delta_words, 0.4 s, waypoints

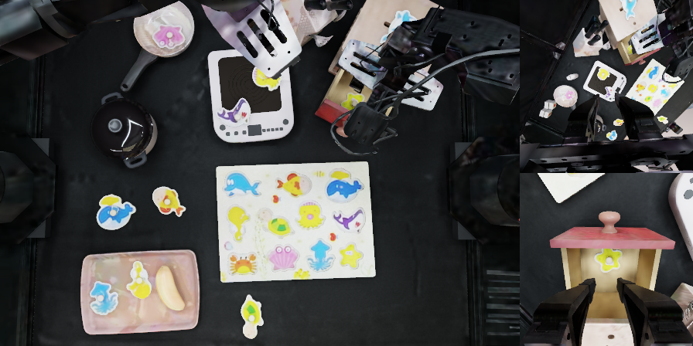R 200 582 176, 0 100 -1, -89 0 46, 24. L 8 417 202, 25 95 18, 59 0 -81, 26. Camera 677, 2 100 7, 100 -2 0

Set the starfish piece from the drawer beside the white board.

R left 2 down 66 away 1 tipaway 0 close 1 L right 0 close 1
